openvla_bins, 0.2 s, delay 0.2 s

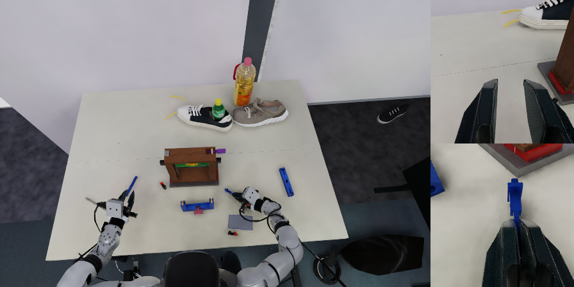R 81 214 1041, -80 -24 55, 50 -76 40, 4. L -310 179 905, 15 -76 63, 99 16 -5, 21. Camera 1035, 1 -47 -88

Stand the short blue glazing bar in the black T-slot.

127 128 127 128 128 128 0 128 128 128 128 128 128 63
